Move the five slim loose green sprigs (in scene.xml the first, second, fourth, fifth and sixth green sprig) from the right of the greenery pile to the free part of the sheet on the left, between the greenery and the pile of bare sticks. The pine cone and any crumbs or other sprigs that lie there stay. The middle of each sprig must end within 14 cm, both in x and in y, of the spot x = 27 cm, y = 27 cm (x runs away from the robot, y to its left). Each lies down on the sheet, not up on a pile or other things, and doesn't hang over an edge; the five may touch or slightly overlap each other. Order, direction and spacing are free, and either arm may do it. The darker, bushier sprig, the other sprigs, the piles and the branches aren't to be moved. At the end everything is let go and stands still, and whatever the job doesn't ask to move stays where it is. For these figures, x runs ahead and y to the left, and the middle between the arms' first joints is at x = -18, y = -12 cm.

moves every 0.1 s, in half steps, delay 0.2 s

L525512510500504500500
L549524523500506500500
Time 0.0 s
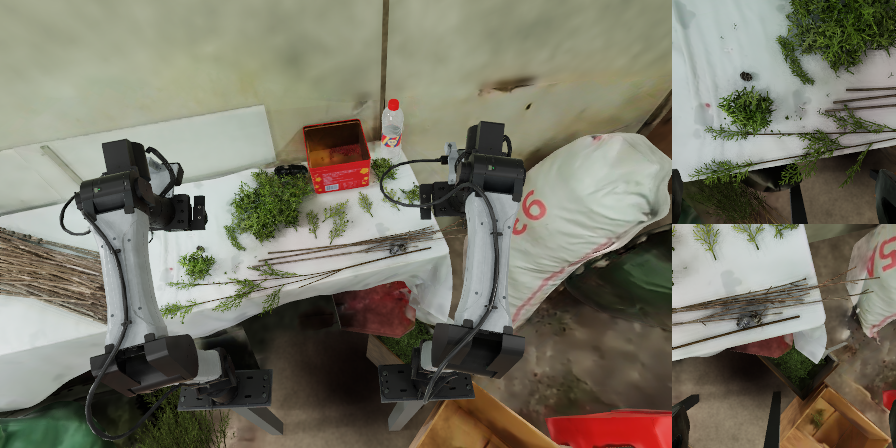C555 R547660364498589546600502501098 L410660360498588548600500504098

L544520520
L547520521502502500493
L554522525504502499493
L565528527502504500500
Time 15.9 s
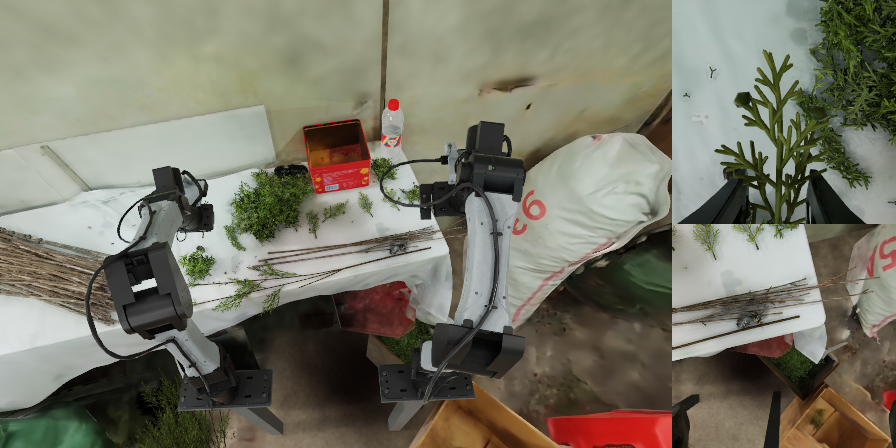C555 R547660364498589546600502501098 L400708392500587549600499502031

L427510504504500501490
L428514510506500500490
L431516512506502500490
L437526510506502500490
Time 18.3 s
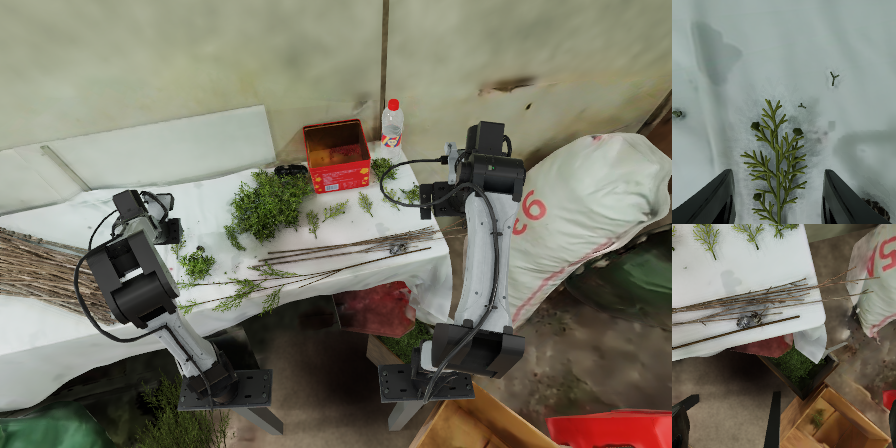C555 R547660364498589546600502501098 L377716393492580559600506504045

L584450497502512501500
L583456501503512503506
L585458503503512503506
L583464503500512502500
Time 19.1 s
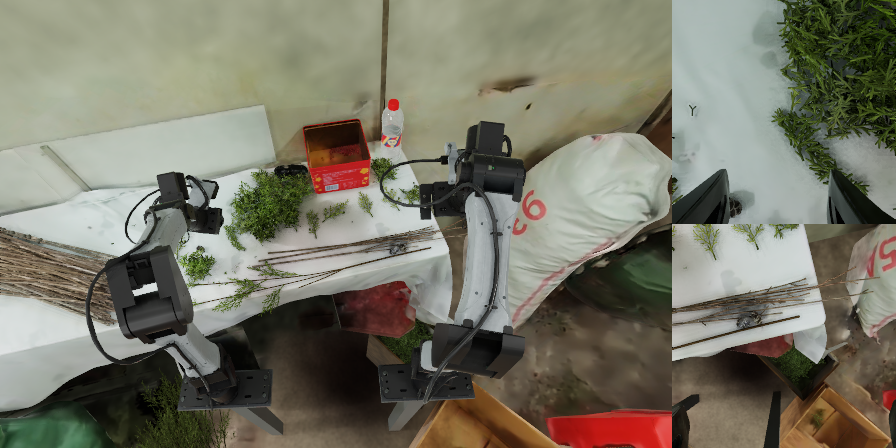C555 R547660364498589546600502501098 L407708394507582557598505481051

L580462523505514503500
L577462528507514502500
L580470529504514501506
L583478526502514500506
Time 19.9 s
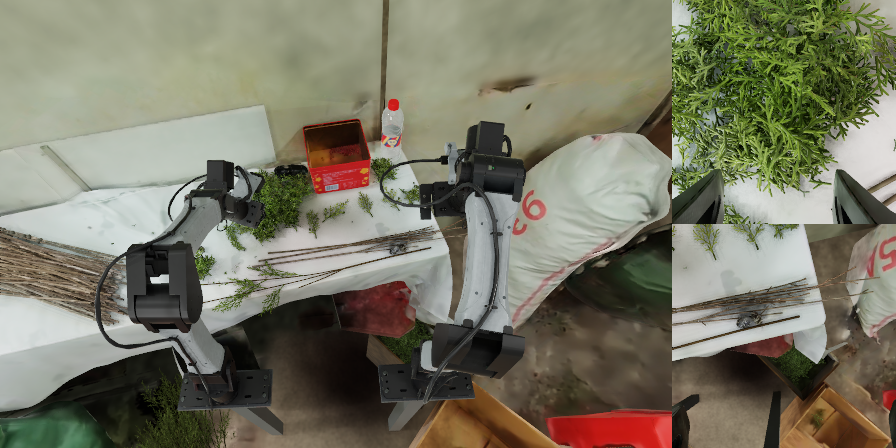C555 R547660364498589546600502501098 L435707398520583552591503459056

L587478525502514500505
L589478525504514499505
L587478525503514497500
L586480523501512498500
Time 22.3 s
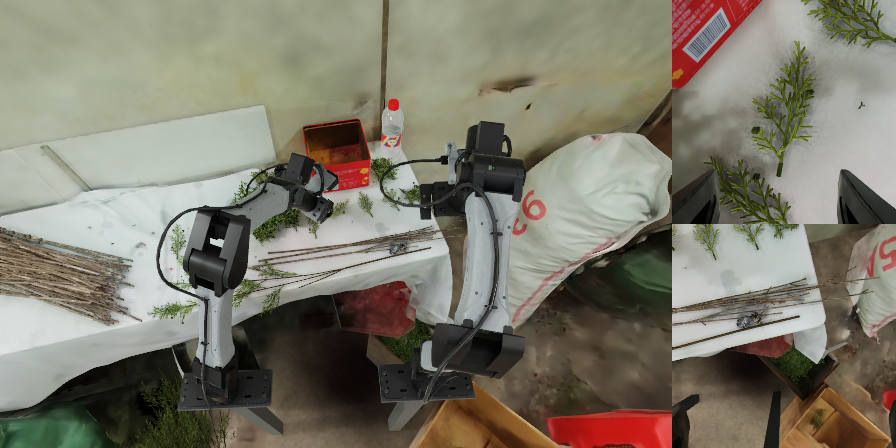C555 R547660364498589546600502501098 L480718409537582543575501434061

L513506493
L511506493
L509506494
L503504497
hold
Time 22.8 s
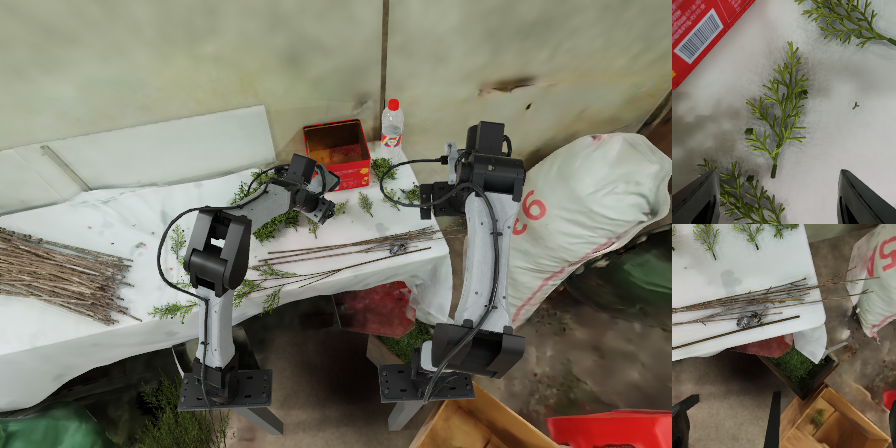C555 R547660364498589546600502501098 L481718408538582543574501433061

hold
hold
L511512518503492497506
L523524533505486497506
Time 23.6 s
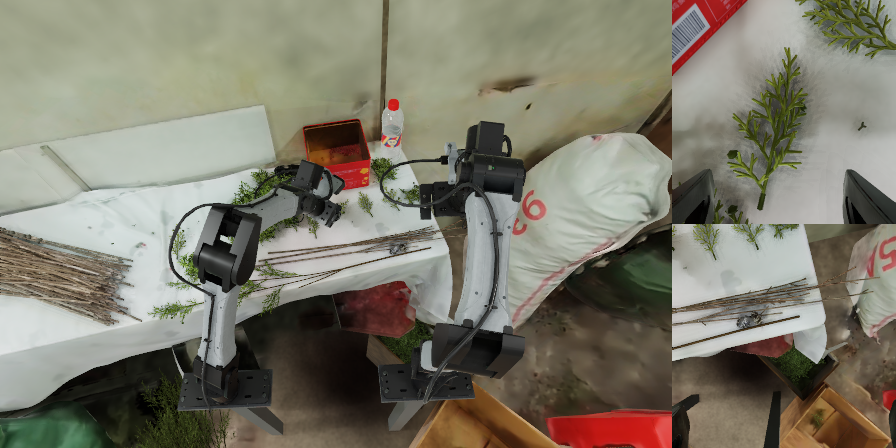C555 R547660364498589546600502501098 L485726411537582545578500437066

L509494535510494498500
L507496529508496498500
L508496525508498498500
L508494525508498498500
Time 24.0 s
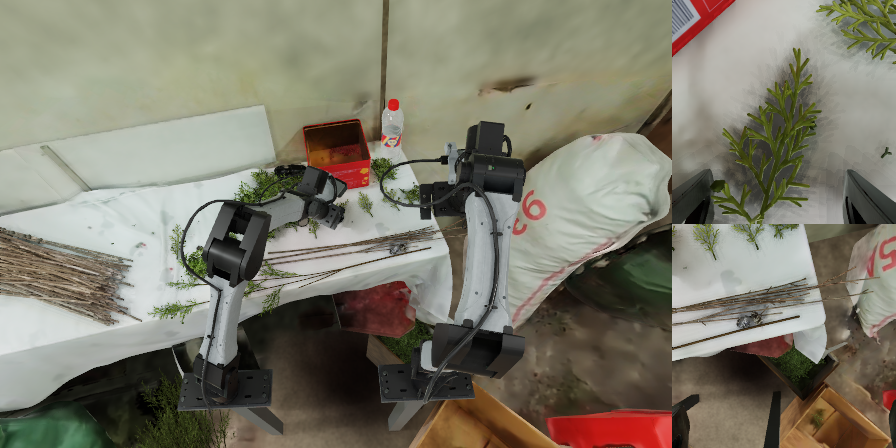C555 R547660364498589546600502501098 L486733414536581546580499440066

L507494521508498498500
L507498519
L504502515
L503504512
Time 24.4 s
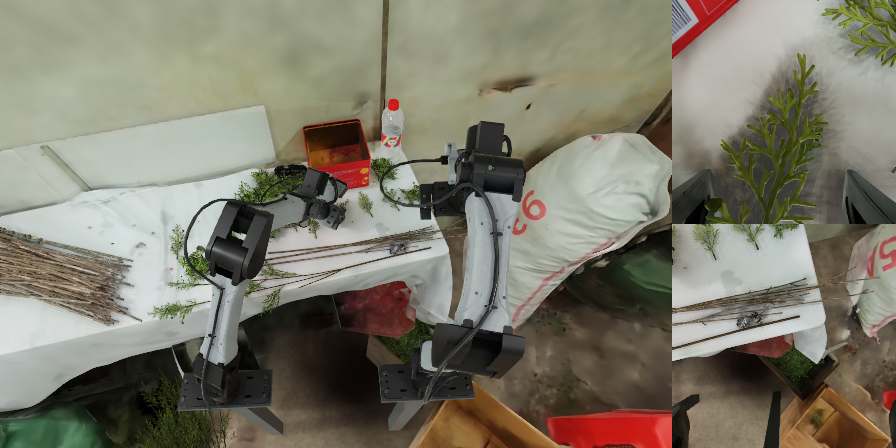C555 R547660364498589546600502501098 L487734415536580548580499441066

L502508510
L500508508
L500508508
L500508506
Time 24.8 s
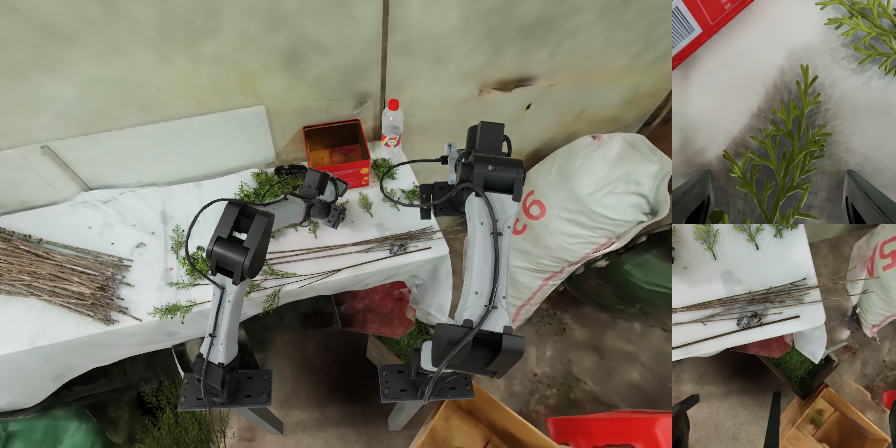C555 R547660364498589546600502501098 L487734416536579550581500441066

L500508506
L500506506
L500508506
L499506504
L499506502
L498506499
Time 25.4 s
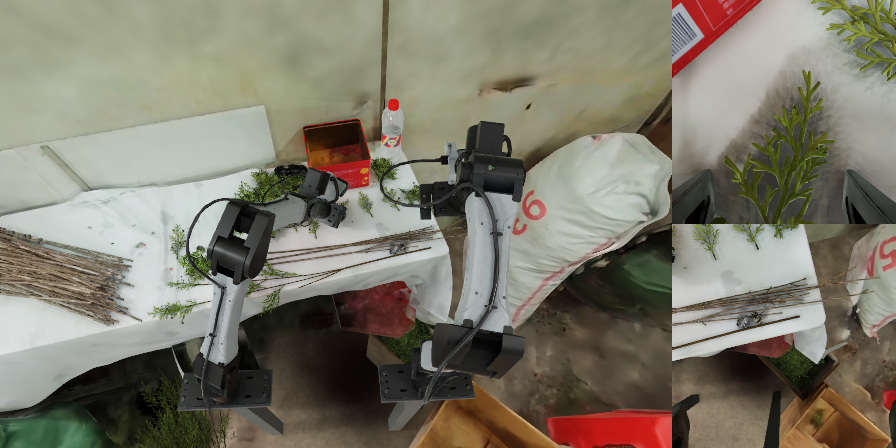C555 R547660364498589546600502501098 L488734417536578551581501441066

L498506499
L497506497
L497506497
L497506497496500501460
L499506496498500500460
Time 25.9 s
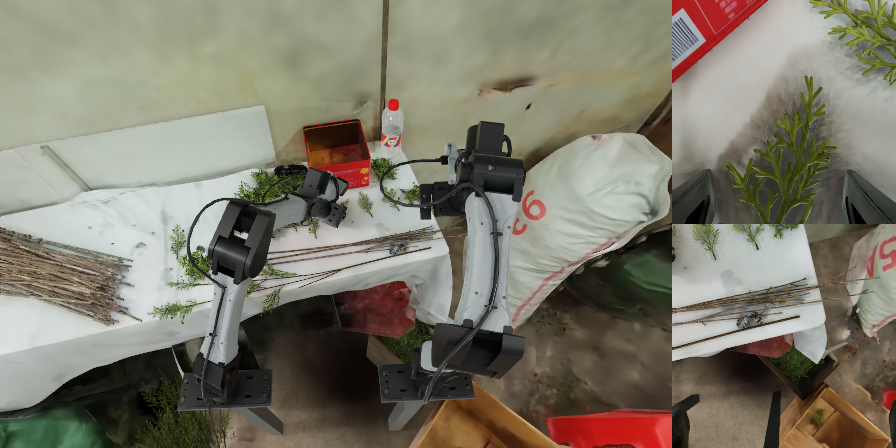C555 R547660364498589546600502501098 L488734418536578551581501441066

L499506496498502500460
L499506494498502500467
L499506494498502500467
L499506494498502500467
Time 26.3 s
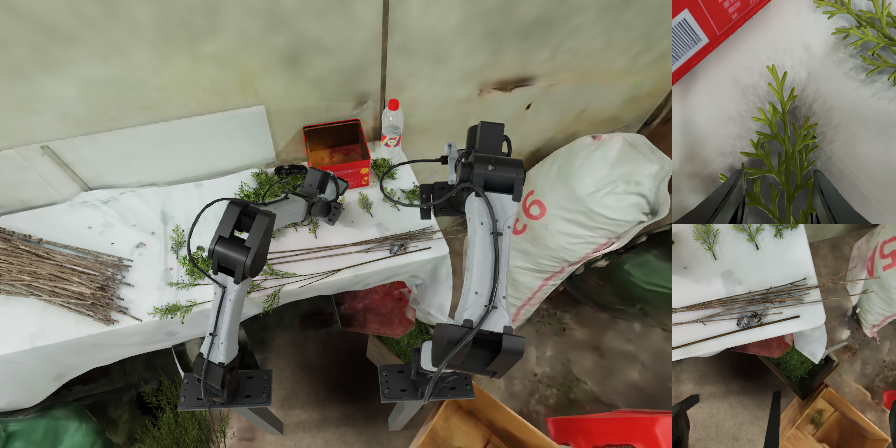C555 R547660364498589546600502501098 L488734418535578551581501442034

L506480507507502496490
L512454522516502492490
L514414521524502488490
L513374519527500485490
L505350495525492485490
L505350497525494485490
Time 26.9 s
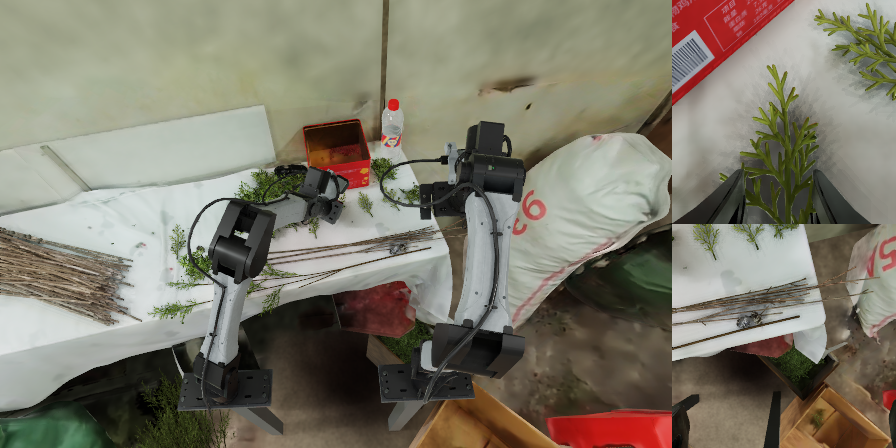C555 R547660364498589546600502501098 L488733419536576553581502442034

L503330487525486485490
L497352482522486488490
L492370475516484490490
L493392487516488492490
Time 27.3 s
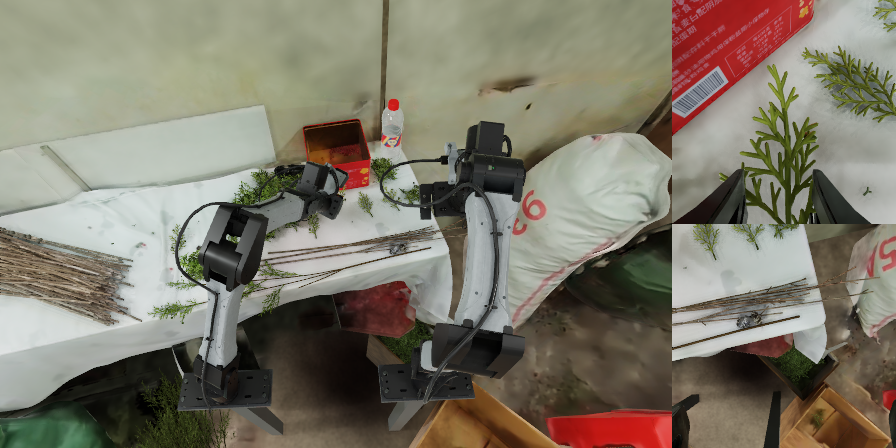C555 R547660364498589546600502501098 L489721417538572558583501444034

L495412495516492492490
L496426499515494494490
L498430500515496494490
L501424504516496492490
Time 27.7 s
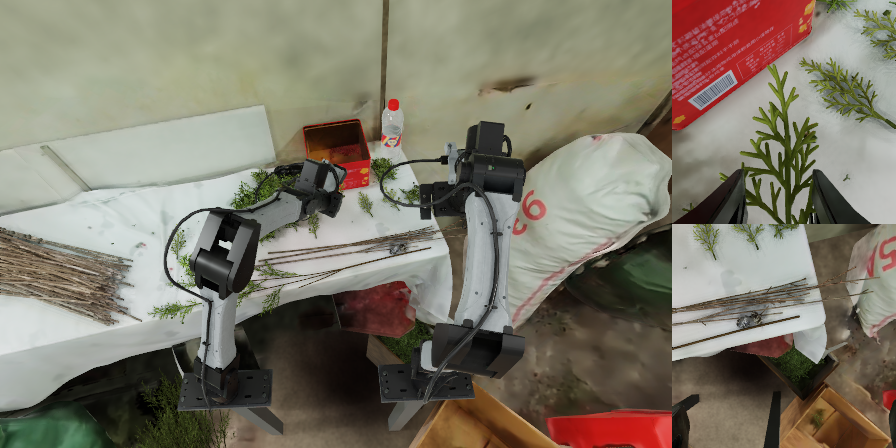C555 R547660364498589546600502501098 L488716414536572560585501448034

L500424502516498492490
L501428504515498492490
L501440506513498495490
L501464504507500496490
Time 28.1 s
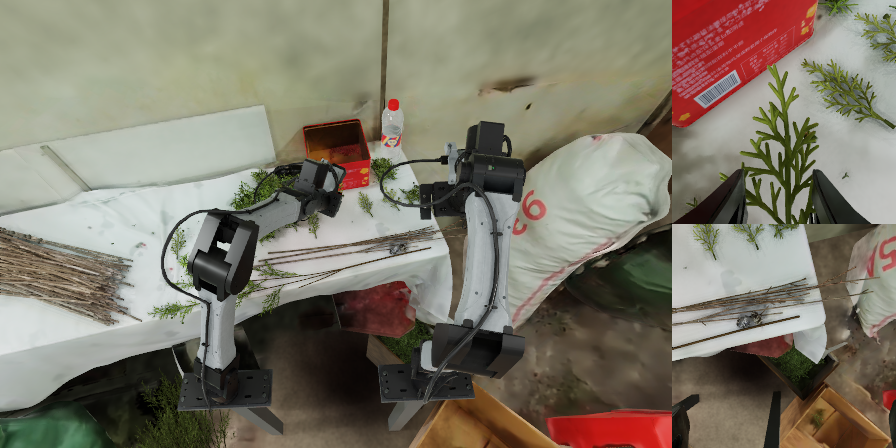C555 R547660364498589546600502501098 L488712414536570562586501449034

L501486504
L500496502
hold
hold
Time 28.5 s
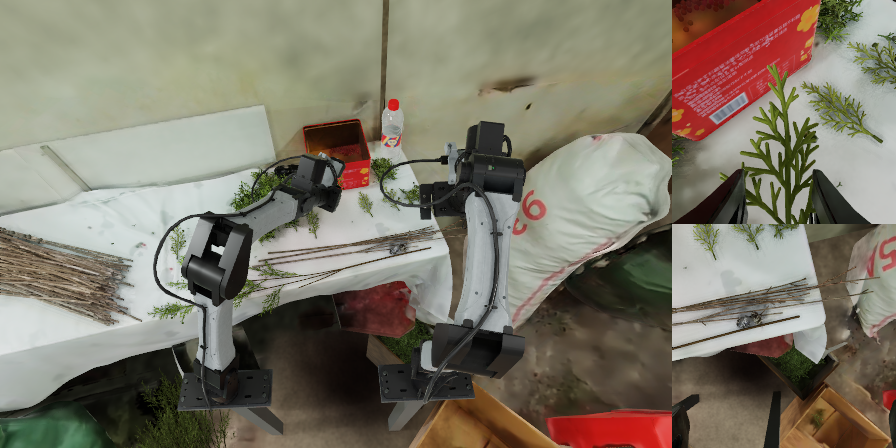C555 R547660364498589546600502501098 L488707414537567565586502450034

L472490495
L443484488500498500490
L447484487
L433490488500496500490
L425506480497496503490
L415516474495496503490
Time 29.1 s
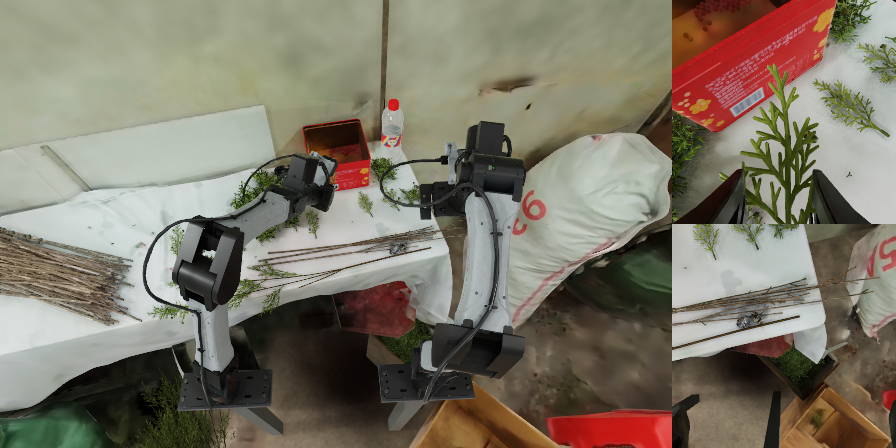C555 R547660364498589546600502501098 L481703413535565567588502452034

L412510477494494501490
L412506477496494501490
L415506476496494501490
L415510474494492501490
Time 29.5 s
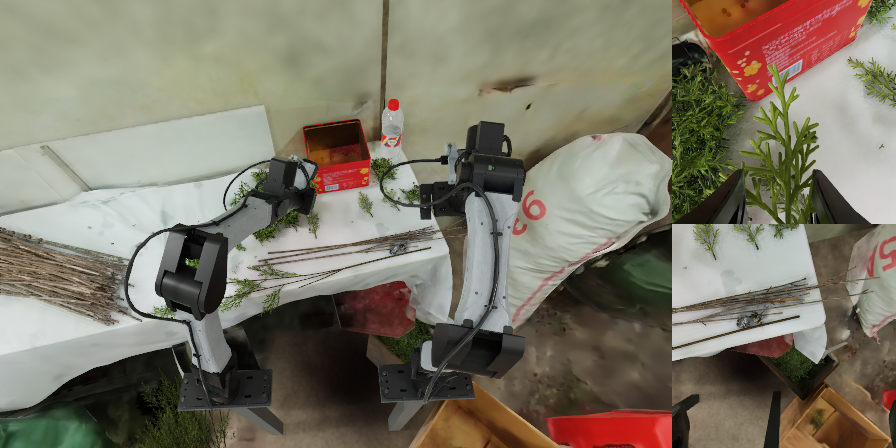C555 R547660364498589546600502501098 L469703410531567567590501457034

L414512472494492501490
L414514472492492502490
L414516470490492501490
L414516470490492501490
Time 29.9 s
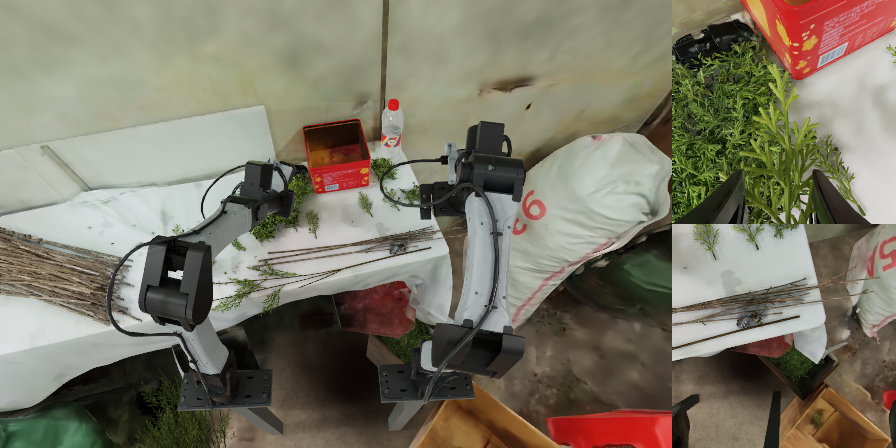C555 R547660364498589546600502501098 L455702407526567569593501464034

L417516467492492500490
L417516467492492500490
L417518467490492501490
L420518469490492501490
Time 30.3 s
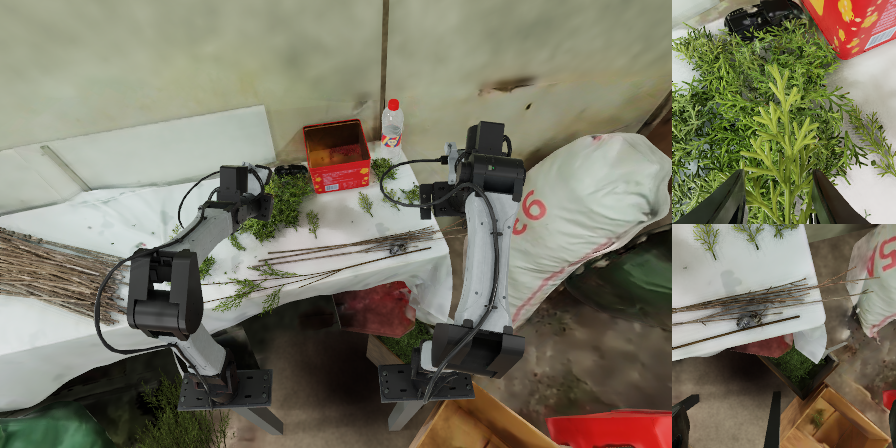C555 R547660364498589546600502501098 L439702403520569570596500473034

L420518469490490501490
L419518467490490501490
L420518469492490500490
L419518467492492500490
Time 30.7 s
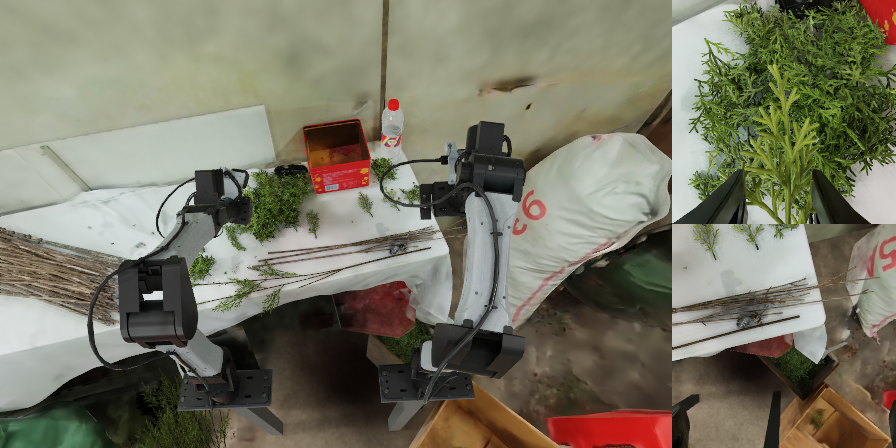C555 R547660364498589546600502501098 L426702400514571569598500480034

L419518467489492499490
L423518466489492499490
L422516470491492498490
L423514472494492500490
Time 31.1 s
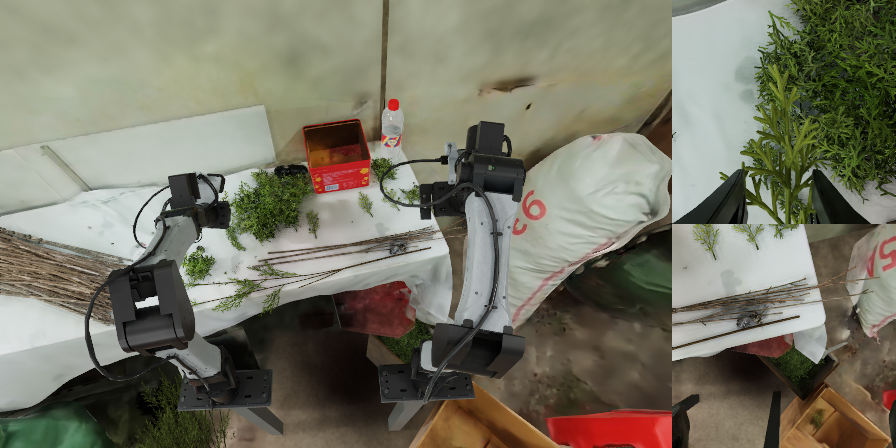C555 R547660364498589546600502501098 L412702396507573568599500490034

L423512474496492499490
L424518476496492499490
L424524476493494498490
L426530478491494498490
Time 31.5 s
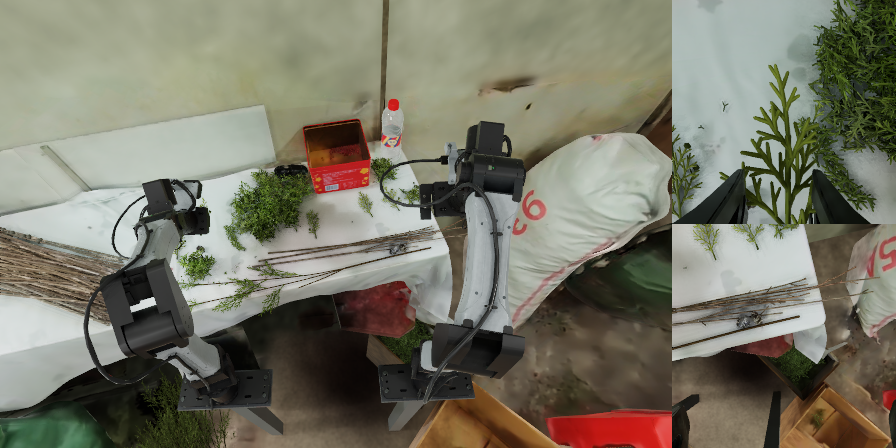C555 R547660364498589546600502501098 L396703391500575567600501500034

L425540480491494496490
L424548484491494496490
L424548484493494496490
L422546487495496497490
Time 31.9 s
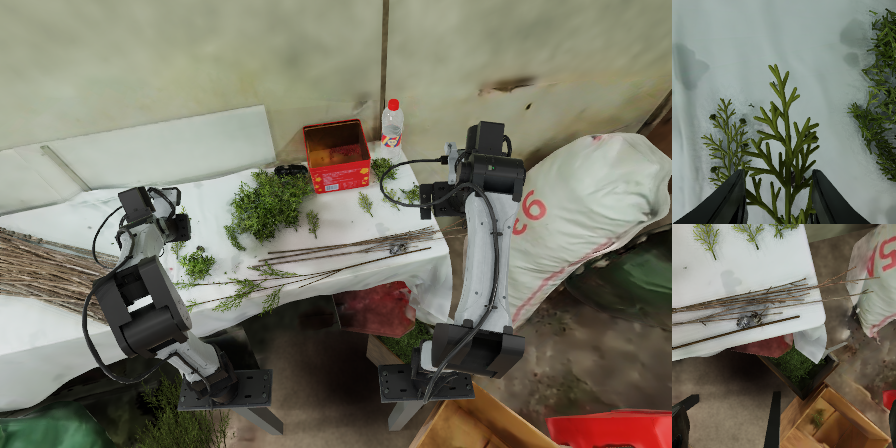C555 R547660364498589546600502501098 L385706387495576564600501507034

L421542489498496499490
L421542491498496499490
L428550492498498499490
L430560491498498499490
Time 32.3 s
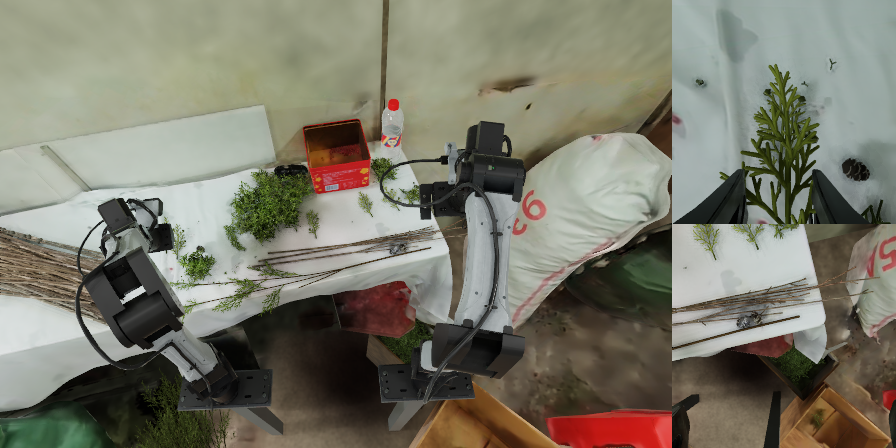C555 R547660364498589546600502501098 L373712383491578562599501514034

L435564490
L452576492
L466584496499504496490
L485580498499506494490
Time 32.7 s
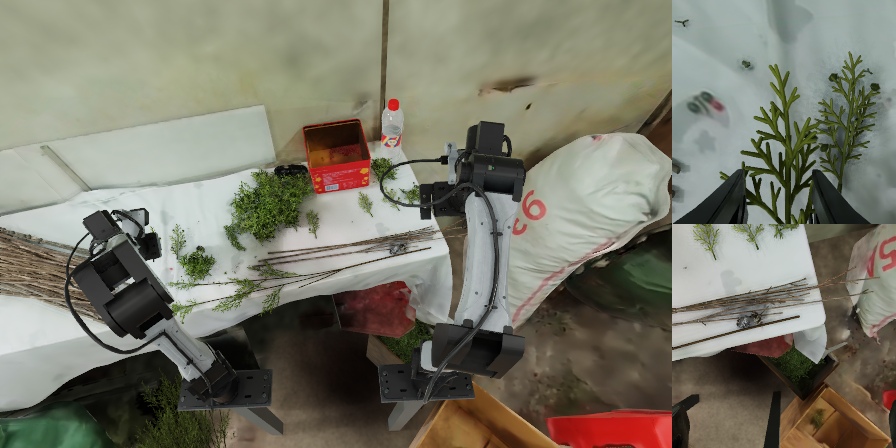C555 R547660364498589546600502501098 L362720381487579561598502518033

L501580489494506491490
L509564485493506489516
L511552485493504489516
L509542485496504491514
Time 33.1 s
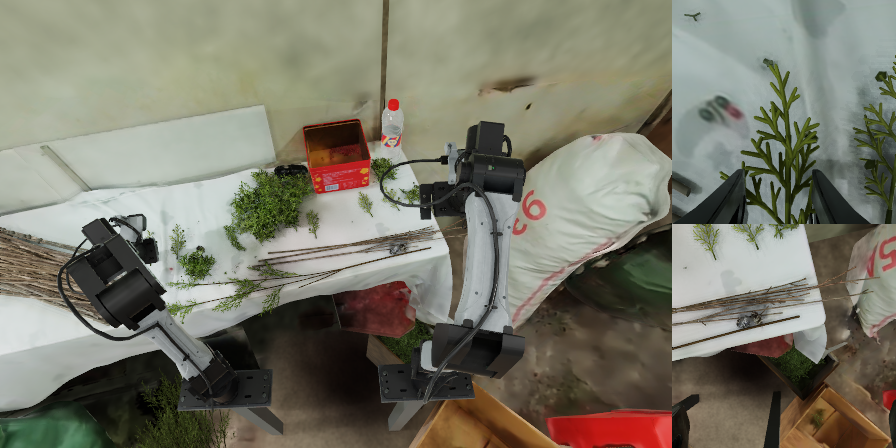C555 R547660364498589546600502501098 L357727383486577562598504517034

L509542485496504491500
L511542485493504489500
L511542485493502489500
L503504495504502499500
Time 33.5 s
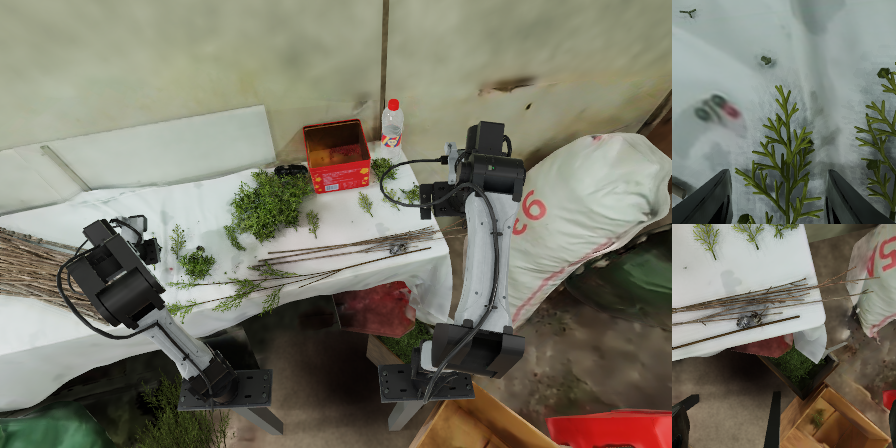C555 R547660364498589546600502501098 L357727383487577562599503517048

L496460507517502508500
L508416515522502515500
L528384513522502515500
L553386513518500512500
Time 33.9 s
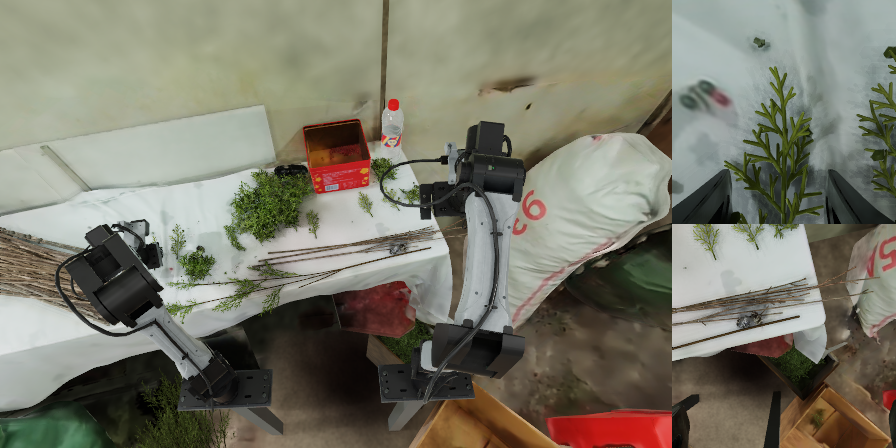C555 R547660364498589546600502501098 L358730382488577563599502516048

L572408515510500508500
L583444508
L579460501498494500500
L576458499498490500500
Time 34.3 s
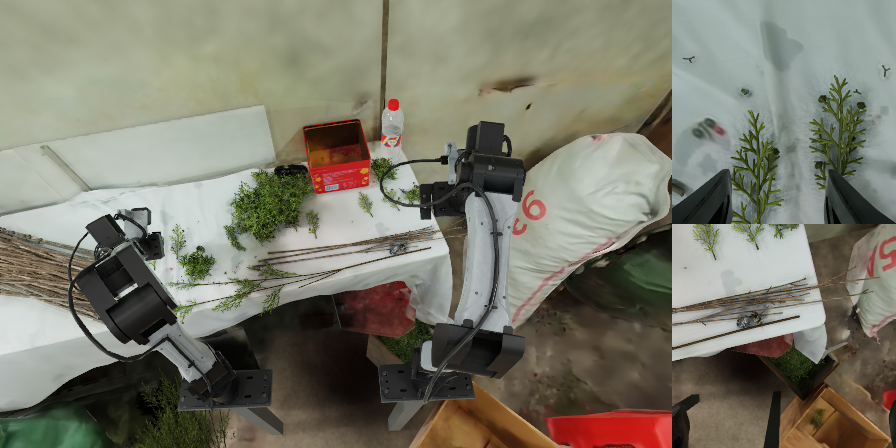C555 R547660364498589546600502501098 L366716383486570570599507513048

L572454498499490502500
L572452498499488502500
L572456498498488500500
L570460499496488501500
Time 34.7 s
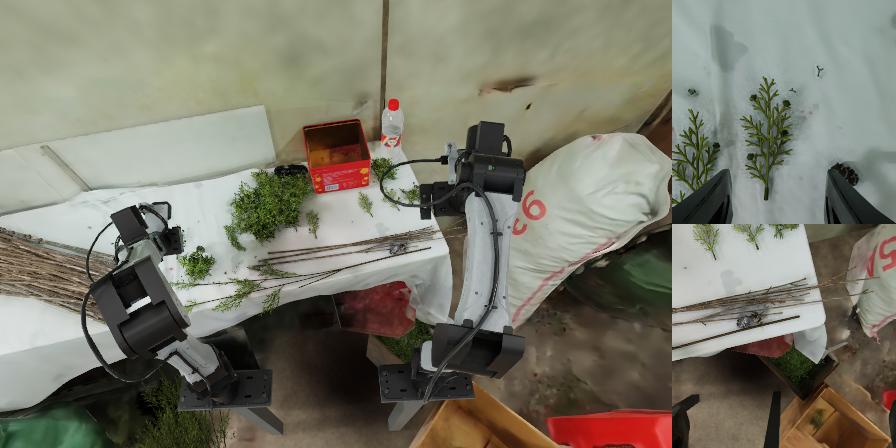C555 R547660364498589546600502501098 L380712384487572568599506512048

L570464501496488501500
L573466502496486501500
L567462505500486502500
L567462510500486502500
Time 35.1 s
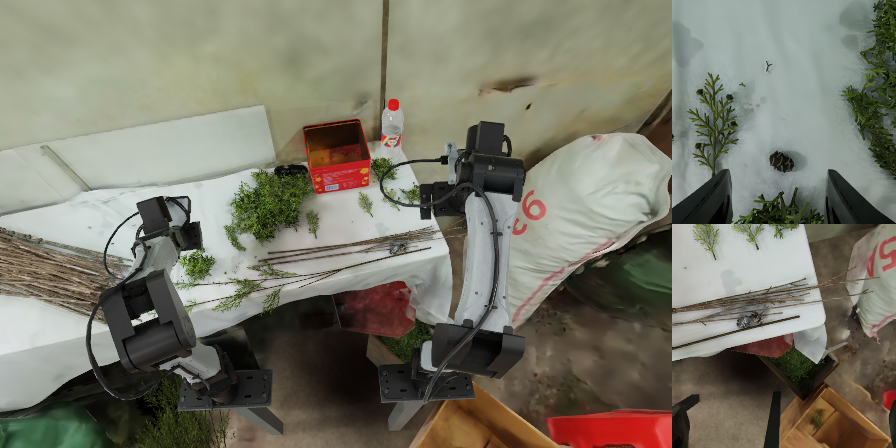C555 R547660364498589546600502501098 L394709384489576564599505511048

L566462514500484502500
L565460519502486501500
L565454527507484502500
L567458526504484501500
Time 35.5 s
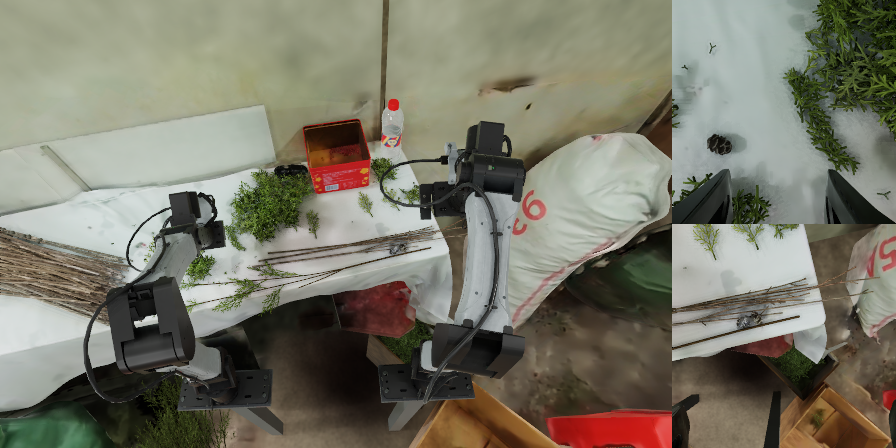C555 R547660364498589546600502501098 L408709383490580559599504511048

L567464526502484501500
L567470528502484500500
L569474528502484500500
L569474526502486500500
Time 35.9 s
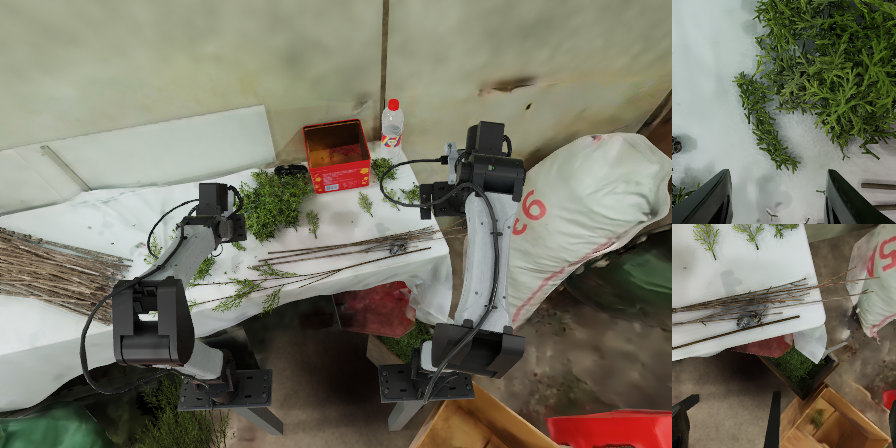C555 R547660364498589546600502501098 L422707386491582557599504511048

L571472527502486500500
L573472529502486500500
L573472529504486499500
L573472529504486501500
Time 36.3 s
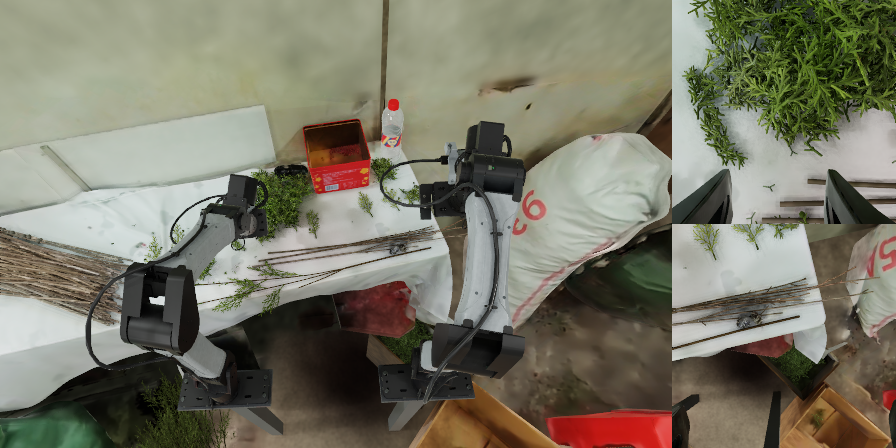C555 R547660364498589546600502501098 L435707388491584553599503512048

L575474528504486501500
L575474528504486499500
L577474526504486499500
L579474527504488499500
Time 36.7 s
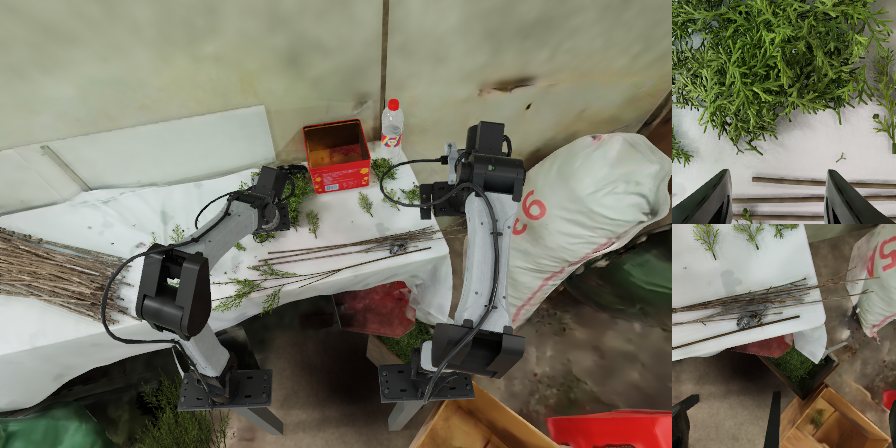C555 R547660364498589546600502501098 L450707391491587549599503513048

L579476527506488499500
L577490526506488499500
L572502525506488500500
L566510522504490501500
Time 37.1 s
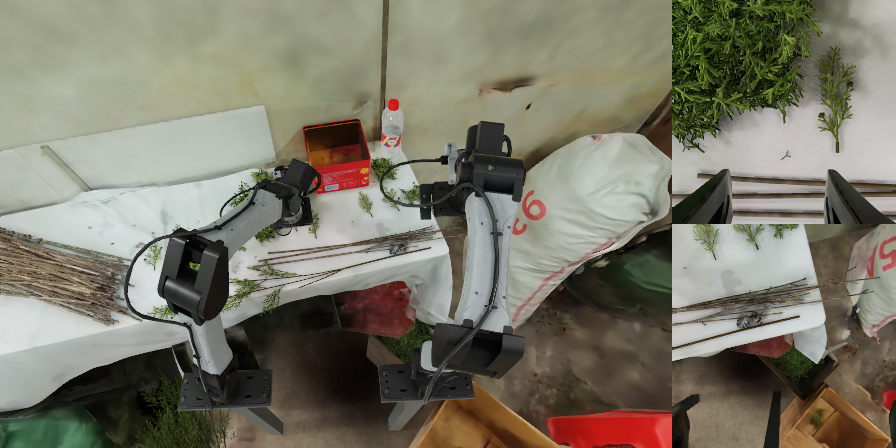C555 R547660364498589546600502501098 L463707393492588546599502514048

L544502518505490503500
L526504514507490502500
L518506514509492502500
L516510514511494501500
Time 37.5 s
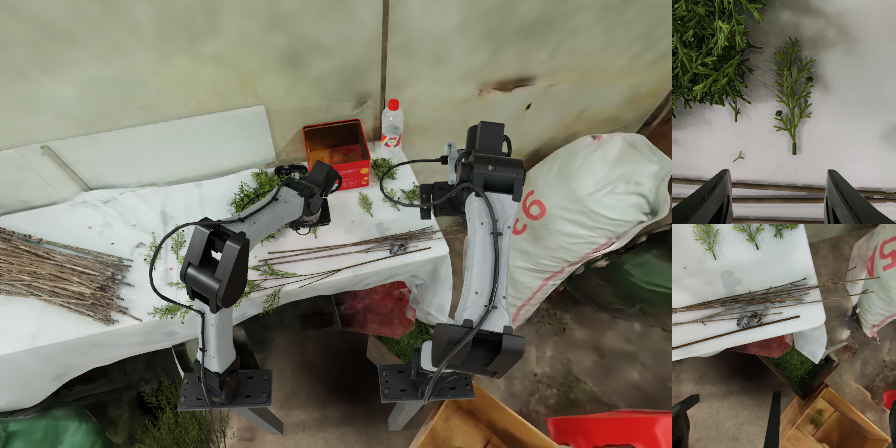C555 R547660364498589546600502501098 L471712394492589544599502516048

L515514511509494504500
L509518504505494505500
L506522500504494507500
L504522499502496508500
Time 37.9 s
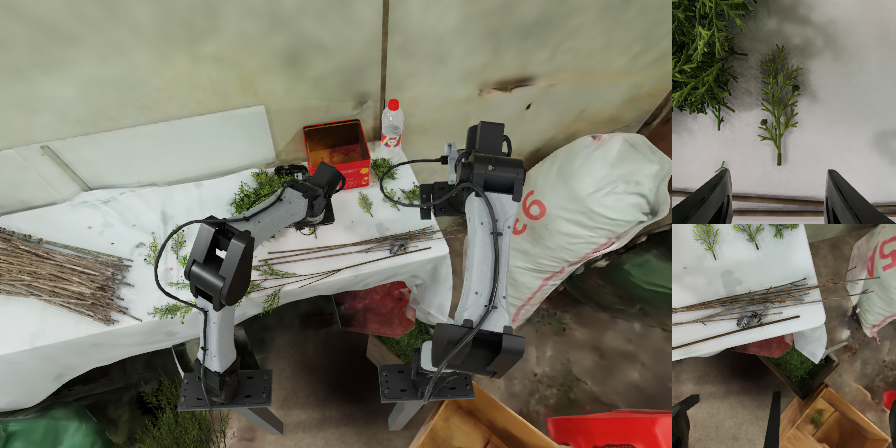C555 R547660364498589546600502501098 L474714396493588547599499517048

L504520499504496507500
L506518500503496505500
L504516499503496505500
L504512499503496505500
